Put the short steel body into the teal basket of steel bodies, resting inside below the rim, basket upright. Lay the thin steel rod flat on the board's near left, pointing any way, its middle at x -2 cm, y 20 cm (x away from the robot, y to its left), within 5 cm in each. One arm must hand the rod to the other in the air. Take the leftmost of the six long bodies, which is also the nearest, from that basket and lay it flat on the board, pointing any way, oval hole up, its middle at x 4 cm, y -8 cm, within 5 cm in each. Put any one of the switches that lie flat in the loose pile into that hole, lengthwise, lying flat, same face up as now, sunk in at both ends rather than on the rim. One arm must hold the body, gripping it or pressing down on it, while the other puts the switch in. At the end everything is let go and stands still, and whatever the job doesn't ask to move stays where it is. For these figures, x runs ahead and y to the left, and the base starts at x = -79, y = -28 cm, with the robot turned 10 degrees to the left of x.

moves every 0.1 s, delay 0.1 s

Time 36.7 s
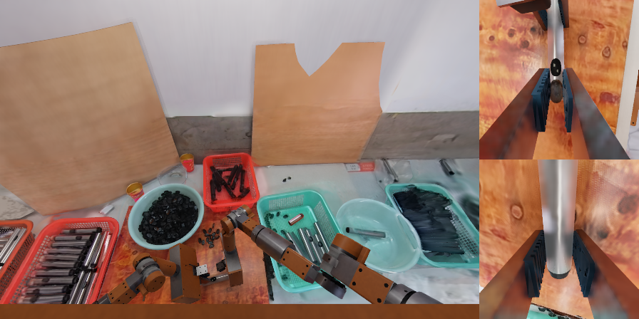C547 R491732320504598482476518595022e546630289 L469722315545588512524500403011e390654242 E500547

L510507504
L506505503
L504503502
L502502501
hold
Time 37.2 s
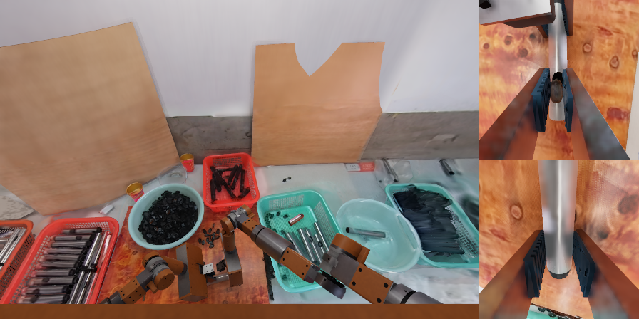C547 R491733320504598482476518595022e546630289 L473724316545588512525500403011e393655244 E500547

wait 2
L500501498
L500501496
L501502496
L502503498
L502503499
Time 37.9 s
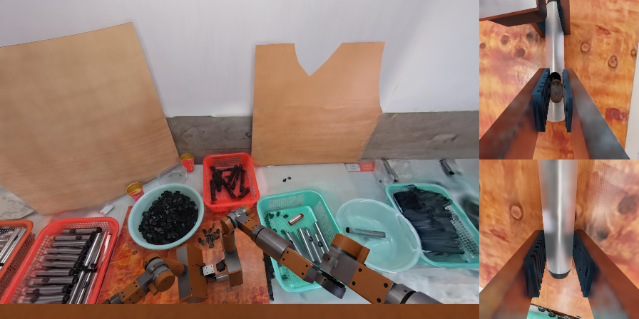C547 R491733320504598482475518595022e546630289 L474725316545588512524500403011e394655243 E500547

L502502500
L501502501
hold
hold
hold
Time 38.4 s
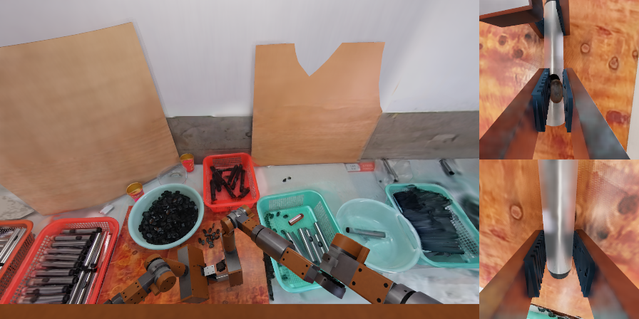C547 R491733320504598482475518595022e546630289 L474726316545588512525500403011e394655243 E500547

hold
L501501501
L502501502
L503502503
L503503503
L502503502
L501503501
